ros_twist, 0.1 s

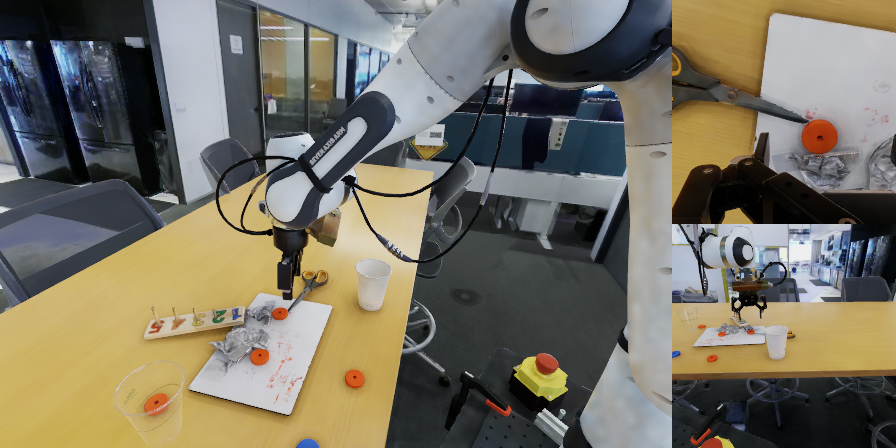R 596 44 90, 0 -1 -100, -60 80 -1, 87. Camera 115 451 547, 59 -68 -42, -74 -67 3

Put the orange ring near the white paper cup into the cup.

twist: {linear: {x: 0.029, y: 0.030, z: -0.085}, angular: {x: 0.02, y: -0.01, z: 0.23}}
gripper: {position: 0.087}
